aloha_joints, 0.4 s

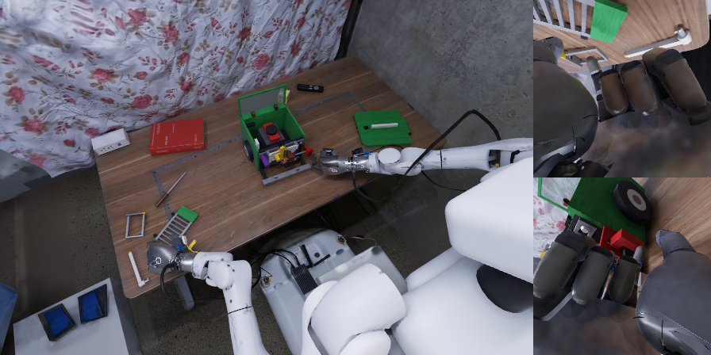R joints -40 -71 -61 -114 -133 -7 -3, 516 -151 53, 98 -6 -18, -6 -100 -1, 22, tips -61 -145 231, -61 -177 229, -25 -142 141, -5 -144 132, 11 -151 128. L joints 85 34 -9 -123 5 59 32, 437 532 71, 55 -2 -84, 4 100 0, 31, tips -71 144 216, -72 187 220, -35 149 126, -22 154 116, -3 163 109. Camera 30 341 963, 46 -23 -86, -45 -89 0
[1.482, 0.596, -0.149, -2.147, 0.096, 1.026, 0.561, 0.32, -0.071, 0.144, 0.216, -0.072, 0.187, 0.220, -0.035, 0.149, 0.126, -0.022, 0.154, 0.116, -0.003, 0.163, 0.109, -0.700, -1.243, -1.062, -1.981, -2.329, -0.126, -0.054, 0.24, -0.061, -0.145, 0.231, -0.061, -0.177, 0.229, -0.025, -0.142, 0.141, -0.005, -0.144, 0.132, 0.011, -0.151, 0.128]

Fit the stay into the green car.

[1.490, 0.588, -0.175, -2.071, 0.095, 1.033, 0.639, 0.32, -0.071, 0.144, 0.216, -0.072, 0.187, 0.220, -0.035, 0.149, 0.126, -0.022, 0.154, 0.116, -0.003, 0.163, 0.109, -0.700, -1.243, -1.062, -1.981, -2.329, -0.126, -0.054, 0.27, -0.061, -0.146, 0.231, -0.060, -0.176, 0.229, -0.025, -0.142, 0.141, -0.005, -0.144, 0.132, 0.011, -0.151, 0.128]
